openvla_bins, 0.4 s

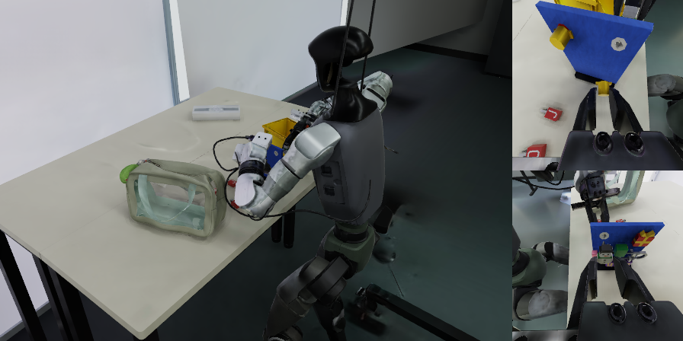R 99 -65 1393, -63 72 -30, -70 -37 61, 21. L 29 -4 1350, 32 23 92, 89 25 -38, 14. Camera 760, 0 -86 -52

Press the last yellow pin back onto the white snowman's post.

128 128 128 128 128 128 26 133 112 124 128 155 145 0
